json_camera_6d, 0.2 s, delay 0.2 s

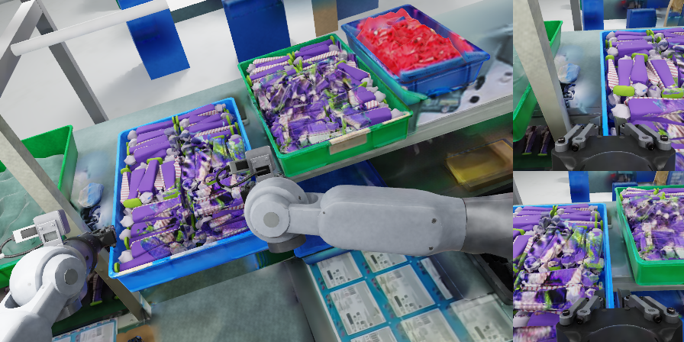R 10 24 891, -5 -12 99, 95 -31 1, 20. L -323 127 891, -5 -11 99, 95 -30 2, 21. Camera 1096, -22 -72 -66
{"right": {"position": [0.010, 0.024, 0.891], "rotation": [-0.303, -0.944, -0.131, 0.951, -0.308, 0.015], "gripper": 0.020}, "left": {"position": [-0.323, 0.127, 0.891], "rotation": [-0.294, -0.948, -0.124, 0.954, -0.299, 0.018], "gripper": 0.021}}

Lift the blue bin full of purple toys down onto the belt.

{"right": {"position": [-0.010, -0.036, 0.964], "rotation": [-0.300, -0.945, -0.128, 0.953, -0.304, 0.011], "gripper": 0.021}, "left": {"position": [-0.350, 0.058, 0.973], "rotation": [-0.297, -0.947, -0.124, 0.953, -0.302, 0.025], "gripper": 0.021}}
